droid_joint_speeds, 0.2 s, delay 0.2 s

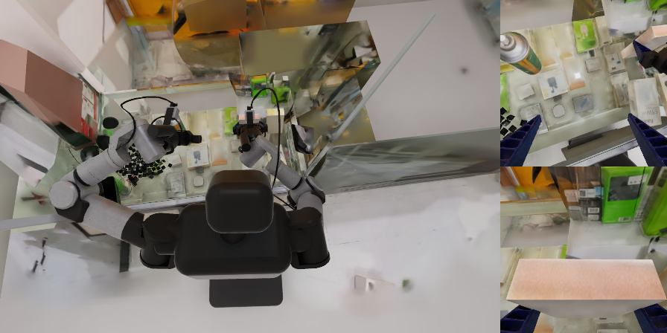R joints -42 -20 34 -105 0 78 -42, 534 -57 115, 81 9 -58, 9 -100 -4, 92. L joints -64 86 -31 -128 88 77 33, 392 187 272, 46 -24 -85, -16 -97 18, 103. Camera -35 -41 1206, 30 -1 -95, -3 -100 1

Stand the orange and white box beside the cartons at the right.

[-0.03, -0.07, 0.11, 0.15, -0.02, -0.17, 0.15, 0.42, -0.24, -0.18, -0.18, -0.03, -0.13, 0.35, -0.30, 0.00]
